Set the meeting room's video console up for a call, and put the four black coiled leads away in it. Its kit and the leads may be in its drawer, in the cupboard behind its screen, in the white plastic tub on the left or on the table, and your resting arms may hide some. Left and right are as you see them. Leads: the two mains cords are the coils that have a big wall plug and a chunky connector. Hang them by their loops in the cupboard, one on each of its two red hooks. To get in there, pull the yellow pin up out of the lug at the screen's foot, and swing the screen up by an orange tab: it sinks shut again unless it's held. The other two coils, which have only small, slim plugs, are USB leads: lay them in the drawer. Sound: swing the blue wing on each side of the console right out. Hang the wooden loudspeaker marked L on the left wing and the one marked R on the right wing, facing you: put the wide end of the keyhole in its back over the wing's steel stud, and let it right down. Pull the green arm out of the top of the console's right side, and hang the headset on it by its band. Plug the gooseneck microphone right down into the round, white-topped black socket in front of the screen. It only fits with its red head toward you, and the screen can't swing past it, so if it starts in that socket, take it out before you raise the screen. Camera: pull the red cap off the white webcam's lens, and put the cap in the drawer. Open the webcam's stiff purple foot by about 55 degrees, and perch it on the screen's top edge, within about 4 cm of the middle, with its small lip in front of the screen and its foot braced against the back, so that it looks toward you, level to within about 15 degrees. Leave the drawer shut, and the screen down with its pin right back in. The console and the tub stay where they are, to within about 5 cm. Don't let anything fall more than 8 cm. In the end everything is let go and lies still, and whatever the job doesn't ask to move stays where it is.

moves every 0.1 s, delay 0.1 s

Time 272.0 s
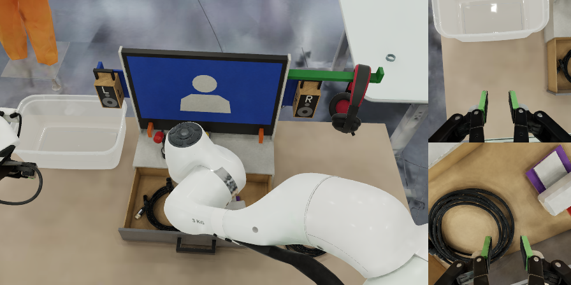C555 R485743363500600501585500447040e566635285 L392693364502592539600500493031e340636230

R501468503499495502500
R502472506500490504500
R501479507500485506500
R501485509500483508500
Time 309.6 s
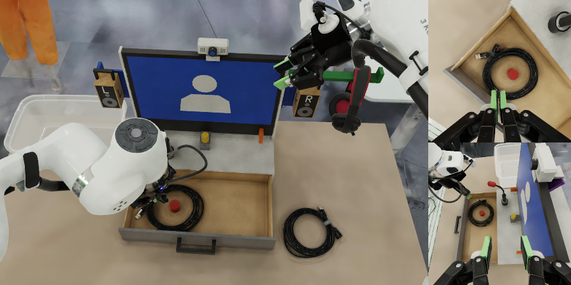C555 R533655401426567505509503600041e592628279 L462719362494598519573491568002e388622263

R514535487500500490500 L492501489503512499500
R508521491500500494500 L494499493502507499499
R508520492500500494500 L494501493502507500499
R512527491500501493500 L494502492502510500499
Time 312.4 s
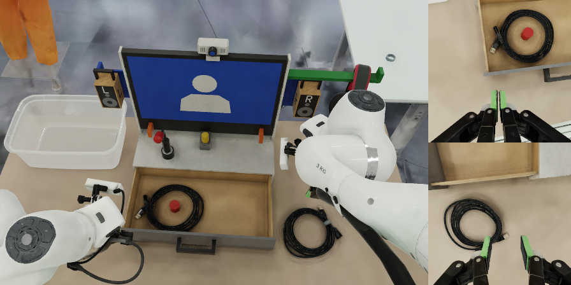C555 R563727373490599501514501599041e582622260 L443722340514590540598493482002e346630241

R509523490500500493500 L495501492503507501499
R506519494500500495500 L494500494503506500499
R506513495500500496500 L495500496503505500499
R505511497500500497500 L497501496502504500499
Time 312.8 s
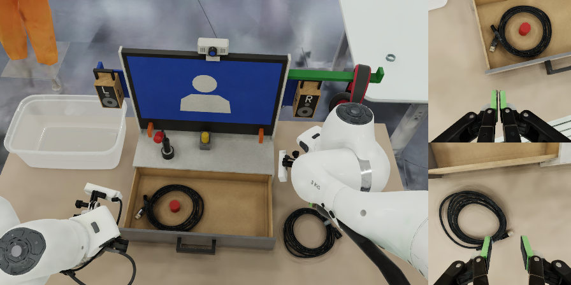C555 R566735370498600500514500599041e582622260 L441722338516589542596495473002e342632238

R503507497 L496500495502505501499
R500502499 L495500495503506501499
L494501494503505501499
L495501494503505501499
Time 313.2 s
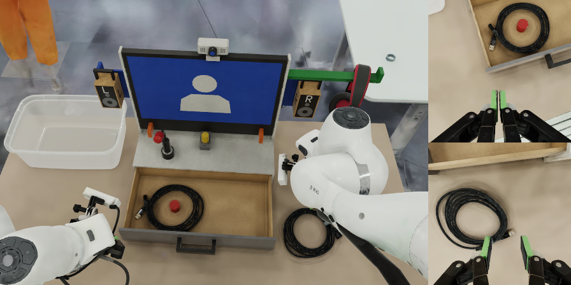C555 R566736370500600500514500599041e582622261 L439723336518588544594498466002e339634236

R501501499 L495501494503506501499
R501501499 L496500495502506500499
L497500497501503500499e490508497
hold
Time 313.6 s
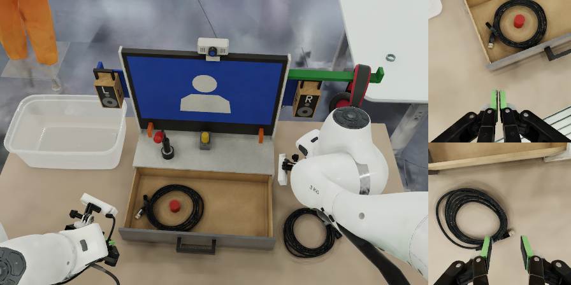C555 R567737370500600500514500599041e582622261 L438723334520587545591500460002e336637233

hold
hold
hold
hold
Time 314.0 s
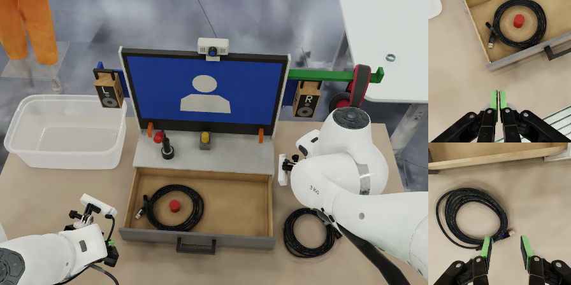C555 R567737369500600500514500599041e582622262 L438723334520587545591500459002e335638233

R497514500500495500500
R495526500500491500500
R495524501500494501500
R499517502
R500513501
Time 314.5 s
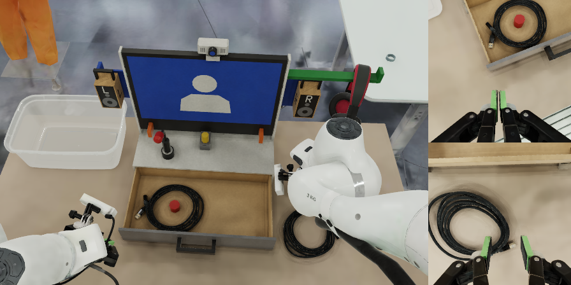C555 R565745369500600500506500600041e584623265 L438723334520587545591500459002e335638233

R499517500
R499516501
R500510501
R500507501
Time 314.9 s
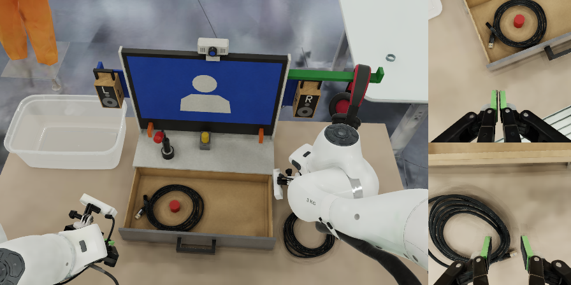C555 R565751369500600500506500600041e585624269 L438723334520587546591501459002e335638233

R500507501
R500507501
R500508500
R500508501
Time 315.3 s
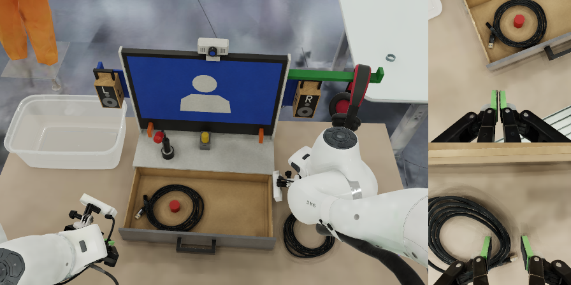C555 R565753369500600500506500600041e586625271 L438723334520587546591501459002e335638233

R500506501
R500503501
hold
R500500501500500500460
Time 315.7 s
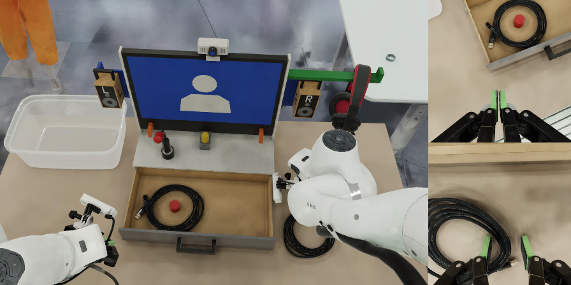C555 R565755369500600500506500600041e587625272 L438723334520587546591501459002e335638233

R500501501500500500460
R500501500500500500461
R500501500500500500470
R500500500500500500479
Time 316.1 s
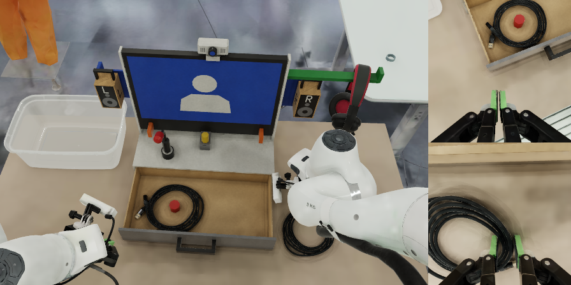C555 R565755369500600500506500600020e587625272 L438723334520587546591500459002e335638233

R500500500500500500482
R500500500500500500484
R500500500500500500484
R500500500500500500484
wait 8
R500478500
R500456500
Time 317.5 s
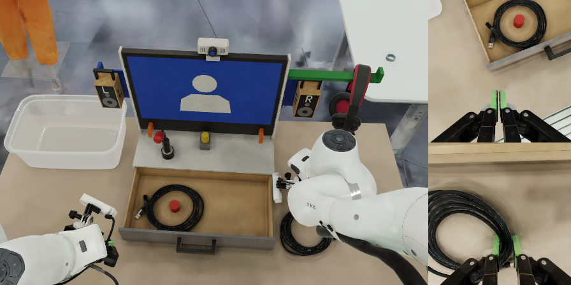C555 R565754370500600500506500600015e586625270 L438723334520587546591500459002e335638233

R500439501500496500490
R499443502499492500490
R499452507499487500490
R500452511499483500490
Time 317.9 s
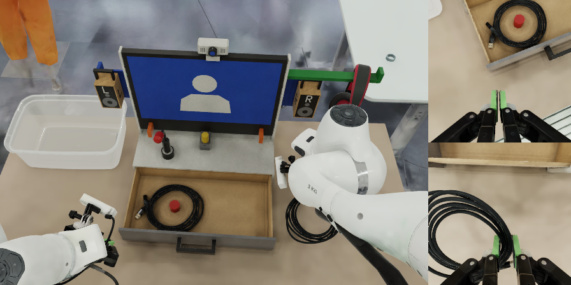C555 R565735370500600501500499600015e582622261 L438723334520587546591500459002e335638233

R490460509499482501490
R481470506499483501490
R470490504500485501490
R466501502500487500490
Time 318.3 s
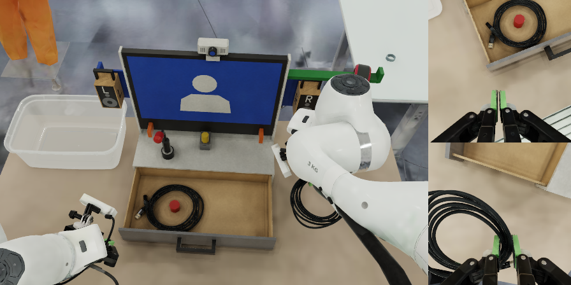C555 R560718375500600500472500596015e581622260 L438723334520587546591500459002e335638233

R468506502500489500490
R469505503500489500490
R469504503500488500490
R466505502500488500490
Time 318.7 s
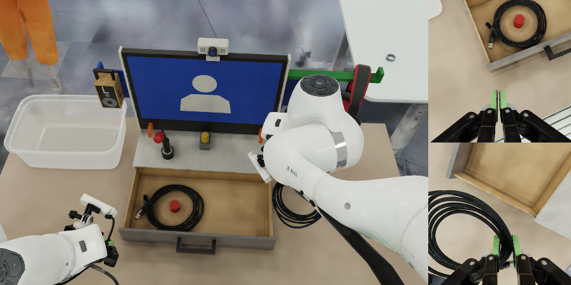C555 R546720376500600500455500589015e581623264 L438723334520587546591500459002e335638233

R466505503500489500490
R467505503500489500490
R466506503500488500490
R466505502500488500490
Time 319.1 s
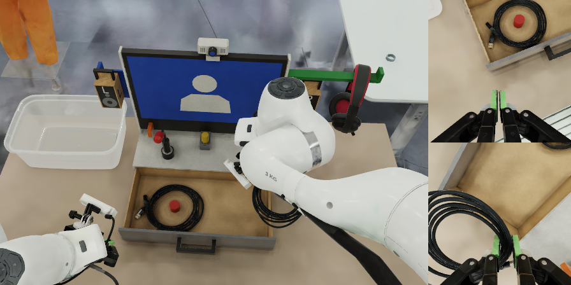C555 R531723377500600500440500580016e580625271 L438723334520587546591500459002e335638233

R466505503500489500490
R467505503500489500490
R467505503500488500490
R467504502500488500490e489510517
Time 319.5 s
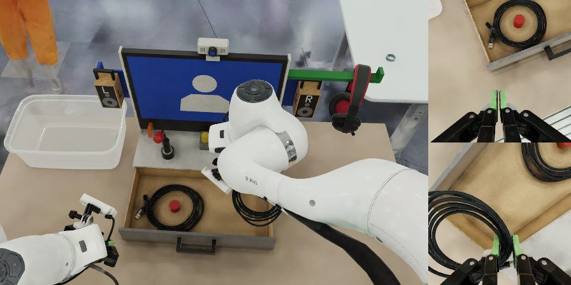C555 R516726378500600500427500569016e579629279 L438723334520587546591500459002e335638233

R467504502500489499490e488511517
R475515502500492499490
R484527503500494500490
R491530503500496501490
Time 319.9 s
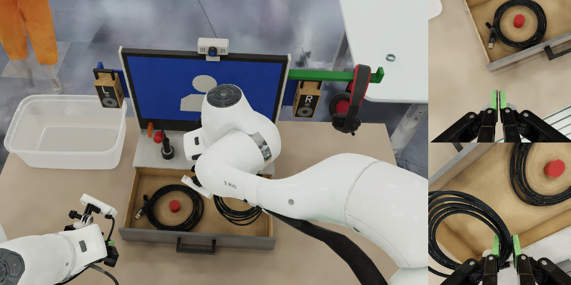C555 R504731379500600500418500557016e576633286 L438723334520587546591500459002e335638233

R494526502
R498520500
R501519501
R501517501
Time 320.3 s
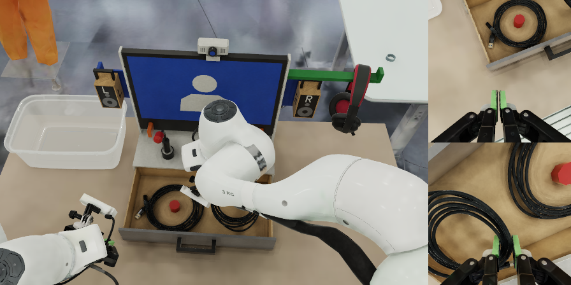C555 R502743379500600500417500555016e575637291 L438723334520587546591500459002e335638233

R500512501
R499505501
R499504501
R500504501
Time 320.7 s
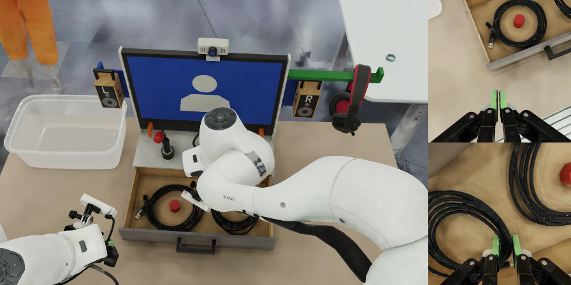C555 R502748379500600500417500555016e575638293 L438723334520587546591500459002e335638233

R500507501
R500506501
R500505501
R500505500
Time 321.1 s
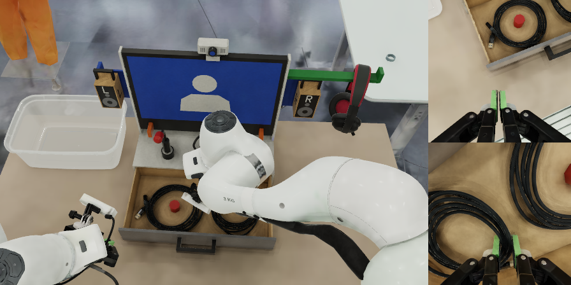C555 R502751379500600500417500555015e575639294 L438723334520587546591500459002e335638233

R500504500
hold
R500498501
R500498501500500500514
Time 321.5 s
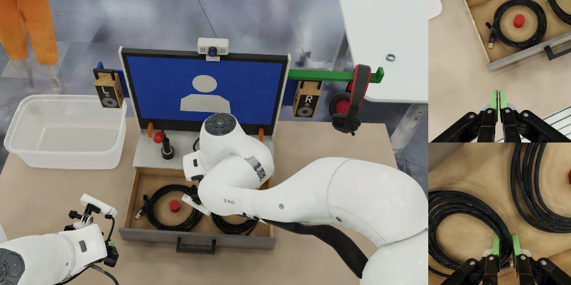C555 R502753379500600500417500555015e575640295 L438723334520587546591500459002e335638233

R500498501500500500514
R500499501500500500514
R500500500500500500508
hold
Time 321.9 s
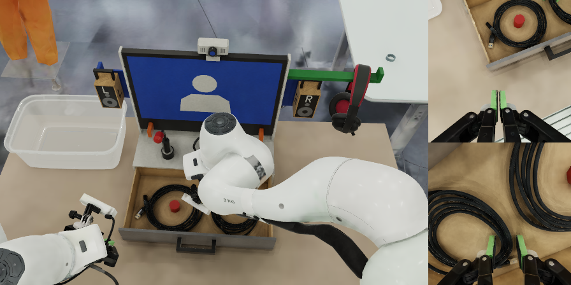C555 R502752379500600500417500555029e575639295 L438723334520587546591500459002e335638233

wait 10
R500486500
R500473500
R501468499 L514504498498497500499
R501476498 L528509497496494500499
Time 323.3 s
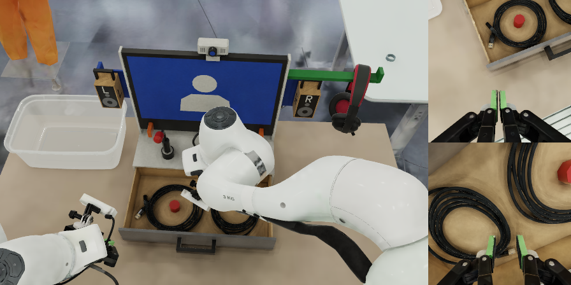C555 R502747380500600501417499555029e575638293 L438723334520587546591500459002e335638233

R500483499 L540512497495494501499
R500488500 L527507500497496501499
R502484498 L522505500497496501499
R504482497 L525507498496494500499
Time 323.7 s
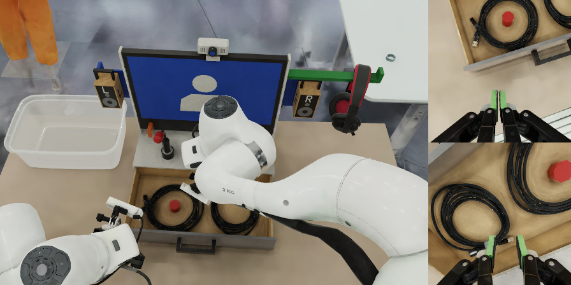C555 R502739380500600501417500555029e575636290 L450727332516589542594500466002e347629243

R506477496 L537512496495493501499
R504485497 L528508499497496501499
R514492491 L523506500497496501499
R525495487 L525507498496494500499
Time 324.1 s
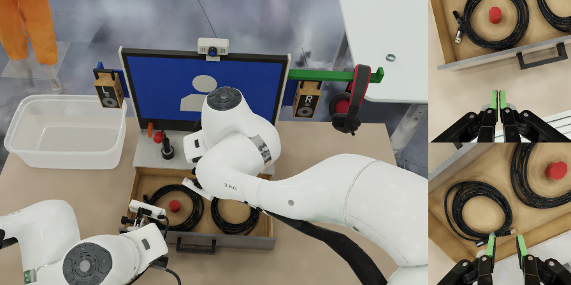C555 R505731378500600500417500555029e576632285 L461730331511592538597499474002e362623251

R533490483 L537512496495493502499
R519493487 L528509498497496502499
R517496488 L523506500497496501499
R523495488 L524506499496494500499
